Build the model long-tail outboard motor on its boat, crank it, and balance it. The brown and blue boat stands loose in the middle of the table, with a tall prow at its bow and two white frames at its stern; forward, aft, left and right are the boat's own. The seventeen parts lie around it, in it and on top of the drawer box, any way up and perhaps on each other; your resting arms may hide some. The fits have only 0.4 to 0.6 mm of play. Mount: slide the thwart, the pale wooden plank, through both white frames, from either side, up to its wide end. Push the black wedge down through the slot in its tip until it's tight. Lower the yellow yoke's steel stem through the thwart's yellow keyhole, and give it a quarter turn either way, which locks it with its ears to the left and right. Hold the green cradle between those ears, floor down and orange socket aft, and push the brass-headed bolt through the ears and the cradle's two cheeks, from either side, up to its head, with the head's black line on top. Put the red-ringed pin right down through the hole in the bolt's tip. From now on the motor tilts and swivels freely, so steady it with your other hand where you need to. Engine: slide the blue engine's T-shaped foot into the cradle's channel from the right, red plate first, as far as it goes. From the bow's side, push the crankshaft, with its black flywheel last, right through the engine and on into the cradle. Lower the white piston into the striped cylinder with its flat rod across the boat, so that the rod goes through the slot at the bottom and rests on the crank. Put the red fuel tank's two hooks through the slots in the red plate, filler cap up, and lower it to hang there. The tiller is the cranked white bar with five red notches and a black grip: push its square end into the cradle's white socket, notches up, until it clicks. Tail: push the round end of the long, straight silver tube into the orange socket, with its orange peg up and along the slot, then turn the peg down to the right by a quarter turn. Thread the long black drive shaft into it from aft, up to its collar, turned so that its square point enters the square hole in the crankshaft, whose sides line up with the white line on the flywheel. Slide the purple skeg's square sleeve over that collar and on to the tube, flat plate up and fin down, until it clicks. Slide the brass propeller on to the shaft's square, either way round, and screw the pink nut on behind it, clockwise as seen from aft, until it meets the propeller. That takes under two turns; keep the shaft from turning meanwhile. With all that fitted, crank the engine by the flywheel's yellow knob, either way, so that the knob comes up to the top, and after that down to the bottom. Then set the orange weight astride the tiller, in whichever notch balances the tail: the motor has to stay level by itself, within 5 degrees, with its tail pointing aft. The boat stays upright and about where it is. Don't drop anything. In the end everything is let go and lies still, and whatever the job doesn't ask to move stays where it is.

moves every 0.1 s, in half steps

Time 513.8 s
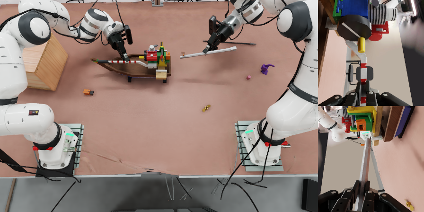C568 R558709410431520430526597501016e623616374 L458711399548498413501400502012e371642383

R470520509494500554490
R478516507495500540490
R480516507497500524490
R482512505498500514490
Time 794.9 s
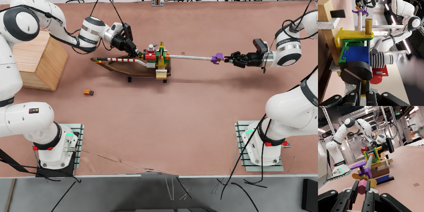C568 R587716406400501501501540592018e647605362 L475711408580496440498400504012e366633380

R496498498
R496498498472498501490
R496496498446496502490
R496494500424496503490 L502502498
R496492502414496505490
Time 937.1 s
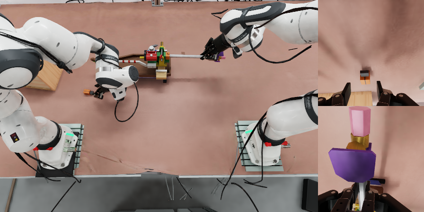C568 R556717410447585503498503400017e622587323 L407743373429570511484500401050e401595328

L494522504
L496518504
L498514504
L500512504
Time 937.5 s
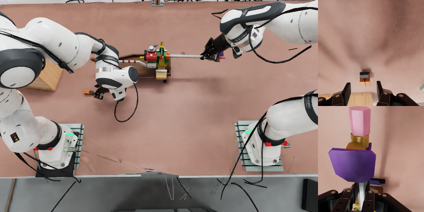C568 R556717410447585503498503400017e622587323 L406744373429570511484499401050e402596329

L500512502
L500512502
L498510502
L498508500
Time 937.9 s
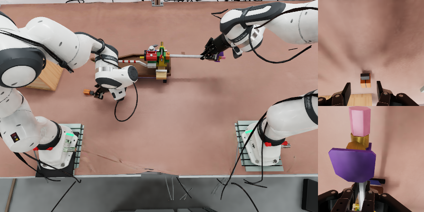C568 R556717410447585503498503400017e622587323 L406745373430571510485500401050e402596329

L500504500
hold
L504500498
L504498498
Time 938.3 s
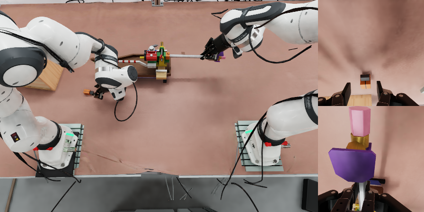C568 R556717410447585503498503400017e622587323 L406746373430571510485499401050e402596330

L504498498
hold
hold
hold
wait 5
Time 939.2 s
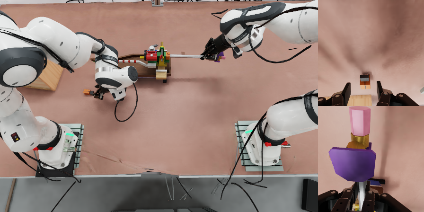C568 R556717410447585503499503400017e622587323 L406746373430571510485499401050e402596330

hold
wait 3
L490508502502498502500
L480518503
L472524503
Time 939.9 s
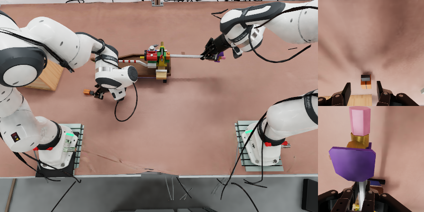C568 R556718410447585503499503400017e622587324 L406746374430570511485500401050e402596330

L470530501
L472532499
L476530497
L476528497
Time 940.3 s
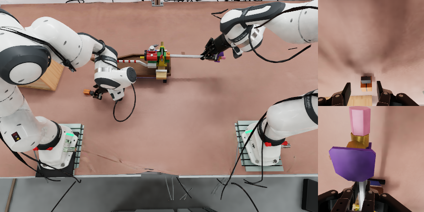C568 R556718410447585503499503400017e622587324 L403749375429569510486500401050e404598332

L478526497
L480524497
L480522497
L480522497
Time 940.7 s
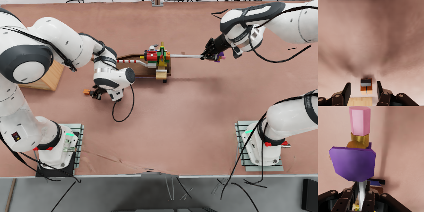C568 R556718410447585503499503400017e622587324 L401751375429569510486500401050e404599333

L482520495
L484516495
L488514496
L490512496
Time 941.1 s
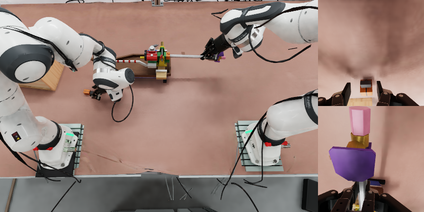C568 R556718410447585503499503400017e622587324 L400752375429569510486500401050e405599334

L490512496
L490512496
L490510496
L492506496
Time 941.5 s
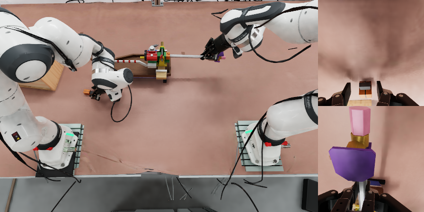C568 R556718410447585503499503400017e622587324 L399753375429570510486500401050e405599334

L498502496
hold
L504498500
hold
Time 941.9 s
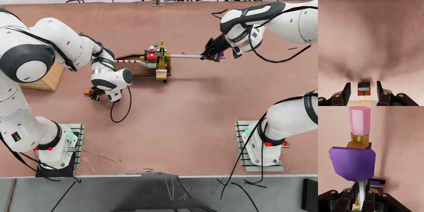C568 R556718410447585503499503400017e622587324 L399753374430570510486500401050e405599334

hold
hold
hold
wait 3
L502498500500498500460
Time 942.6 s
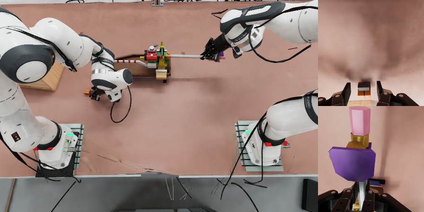C568 R556718410447585503499503400017e622587324 L399753374429570510486500401049e405599334

L502498500500498500460
L502498500500498500460
L502498500500498500468
L502498500500498500480
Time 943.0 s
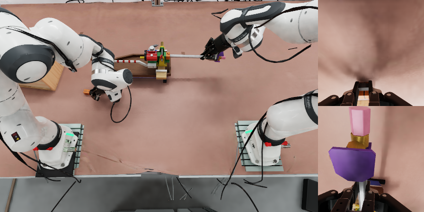C568 R556718410447585503499503400017e622587324 L399753374429570510486500401021e405599334

L502498500500498500480
L502498500500498500480
hold
hold
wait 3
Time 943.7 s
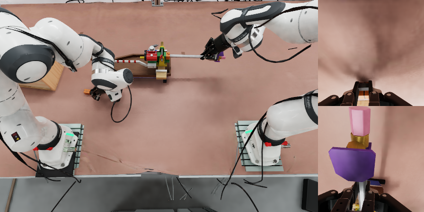C568 R556717410447585503499503400017e622587324 L399753375430570510487501401020e405599334

hold
hold
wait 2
L500490500
L500482500
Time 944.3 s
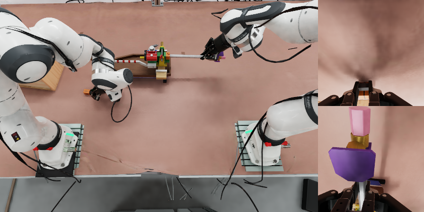C568 R556717410447585503499503400017e622587324 L399753374429570510487501401020e405599334

L500464500
L500446500
L504414496502502496490
L506388494506500492490
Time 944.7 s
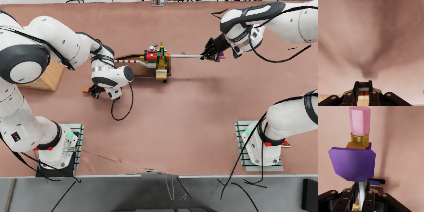C568 R556717410447585503499503400017e622587324 L399747376428569509489502401020e401596331

L510360486520496487490
L511342478531490479490
L513336472539486473490
L515340473545484472490
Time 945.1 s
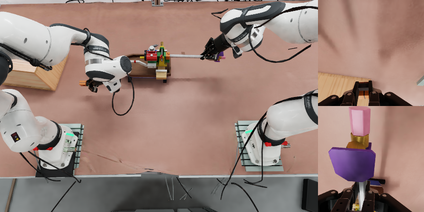C568 R556717410447585503499503400017e622587324 L403726376432572514497517401020e385588319

L521352477547482470490
L525366483547482470490
L532382491545480468490
L538392499545480468490
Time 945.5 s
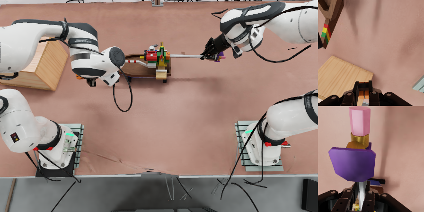C568 R556717410447585503499503400017e622587324 L407707375439576523510536407020e368585306

L544404508543480467490
L548410512543478467490
L553416520541478465490
L559420526541476465490
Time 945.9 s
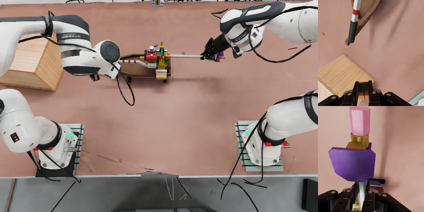C568 R556717410447585503499503400017e622587324 L414693377450580534530553421020e358586298

L561426532539476465490
L565434538539476463490
L566444544539478463490
L566450548539478461490
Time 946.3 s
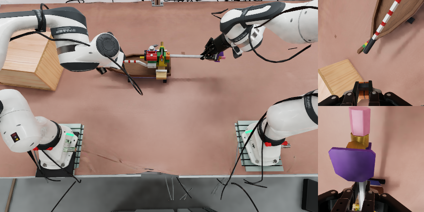C568 R556717410447585503499503400017e622587324 L423685381459582541551558436020e356586295

L564456552539478461490
L562462554539478461490
L560468554537480459490
L560476554535480459490
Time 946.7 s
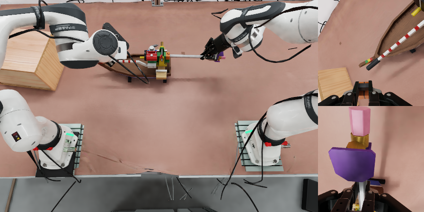C568 R556717410447585503499503400017e622587324 L431681386468582548568555452020e357586294

L556484552533480459490
L554492550534478457490
L550504546532478457490
L546518544528480457490
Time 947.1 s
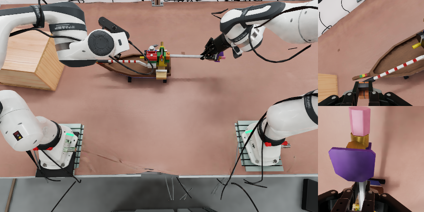C568 R556717410447585503499503400017e622587324 L438679393478580556585544470020e357586294

L541530537526480457490
L537536535524482455490
L529542529522482455490
L523546523522482453490
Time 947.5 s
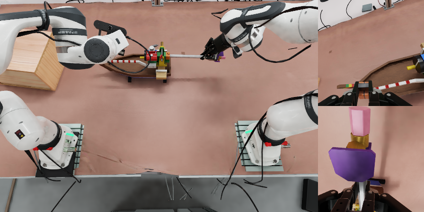C568 R556717410447585503499503400017e622587324 L443684399490576564597522488020e360586294

L515552517518484457490
L510552510515488461490
L508550504511490468490
L510536500507496478490
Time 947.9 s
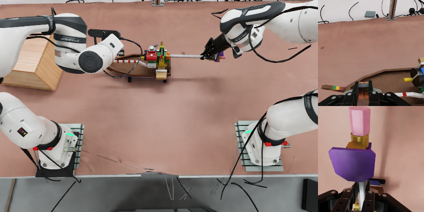C568 R556717410447585503499503400017e622587324 L442691401498572569600504499020e363586294

L512530498504500486490
L514524496502504492490
L514526496502506496490
L514528496502506496490
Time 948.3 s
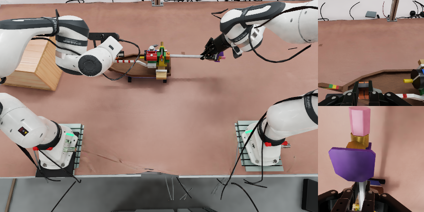C568 R556717410447585503499503400017e622587324 L442693401499571570600500501020e364585295

L514528496500506496490
L514530494500506498490
L514526494500506498490
L514520494500506498490
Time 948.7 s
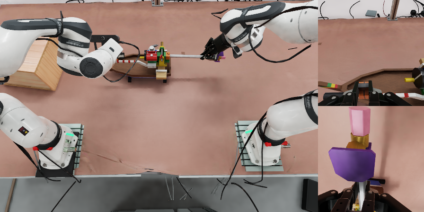C568 R556717410447585503499503400017e622587324 L442696401499571570600500501020e366585296

L514514494500506498490
L514508496502508498490
L514506496502508498490
L514506496502508498490
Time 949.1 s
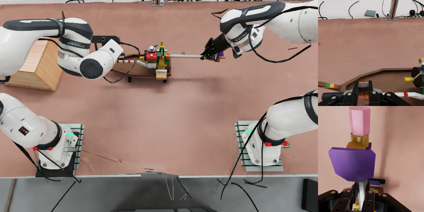C568 R556717410447585503499503400017e622587323 L443697401500571571600500500020e367585297

L510508496
L506508496
L502506498
hold
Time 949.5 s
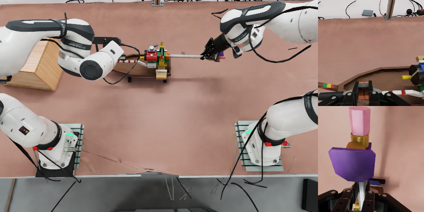C568 R556717410447585503499503400017e622587323 L444698401502571571600499498020e367585297

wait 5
L498500500
L498502500
L496504500
L496506500
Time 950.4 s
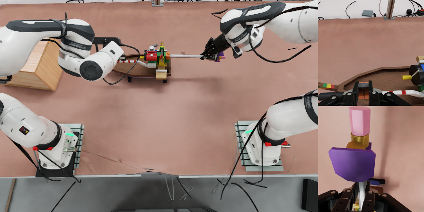C568 R556717410447585503499503400017e622587323 L444698401502570571600499498020e368585297

L498506498
L498506498
L500508498
L500508500
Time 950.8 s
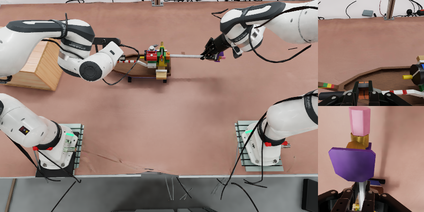C568 R556717410447585503499503400017e622587323 L444699401502570571600499498020e368585297

L500510500
L500510500
L500512500
L502512498
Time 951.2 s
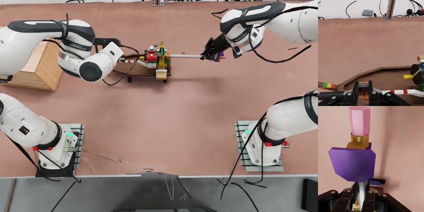C568 R556717410447585503499503400017e622587323 L444699401502570571600499498020e368585298

L502512498
L502510498
L502506500
L502504500
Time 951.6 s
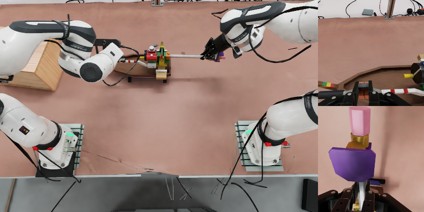C568 R556717410447585503499503400017e622587323 L444701400502570571600499498020e368585298

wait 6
L502502502
L502502502
L504504502
L504504502
L504506502
L504504504
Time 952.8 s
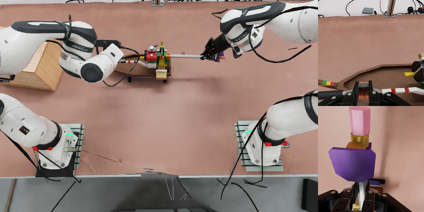C568 R556717410447585503499503400017e622587323 L444702400502571570600499498020e369585299

L504504504
L504502506
L504500506
L504498506
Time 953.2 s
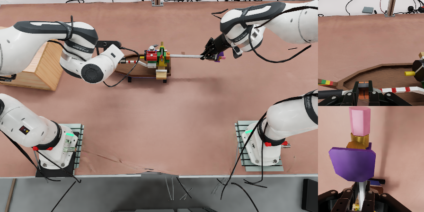C568 R556717410447585503499503400017e622587323 L444703400502571570600499498020e370585300

L504496504
L504494504
L504494504
L504494504
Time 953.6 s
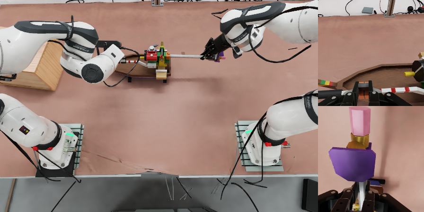C568 R556717410447585503499503400017e622587323 L444703400502571570600499498020e370585300

L502496504
hold
hold
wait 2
L500506500
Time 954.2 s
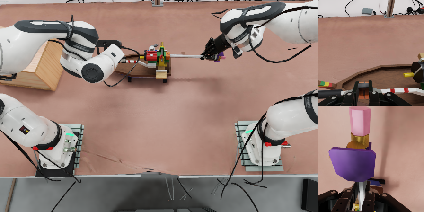C568 R556717410447585503499503400017e622587323 L444702401502571571600499497020e370585300

L500510500
L500516500
L500518500
L500518500
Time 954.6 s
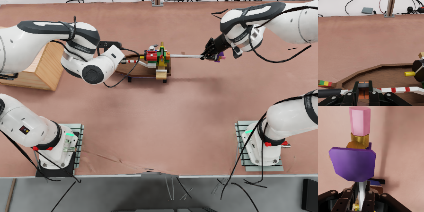C568 R556717410447585503499503400017e622587323 L444704401502570571600499497020e371585301

L500516500
L502512500
L502510500
L502508500
